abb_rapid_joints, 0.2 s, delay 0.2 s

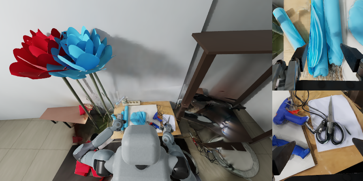R joints -80 61 20 130 65 -41 60, 420 -277 84, 68 -17 -71, -26 -96 -3, 101. L joints 40 -41 8 -122 -108 42 -79, 475 217 108, 55 5 -84, 0 -100 -6, 62. Camera -125 0 1259, 68 4 -73, 3 -100 -3
T_ROB_R: MoveAbsJ [-80.0,60.6,19.9,129.5,65.1,-41.2,59.6], vmax, fine, tool0;
T_ROB_R: g_MoveTo 101.4;
T_ROB_L: MoveAbsJ [40.4,-41.3,8.2,-121.6,-108.0,42.3,-78.7], vmax, fine, tool0;
T_ROB_L: g_MoveTo 61.7;

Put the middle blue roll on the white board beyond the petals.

T_ROB_R: MoveAbsJ [-73.5,57.6,17.2,126.9,78.5,-40.1,71.4], vmax, fine, tool0;
T_ROB_L: MoveAbsJ [28.0,-42.2,16.4,-114.3,-120.8,41.8,-85.6], vmax, fine, tool0;
T_ROB_L: g_MoveTo 60.7;
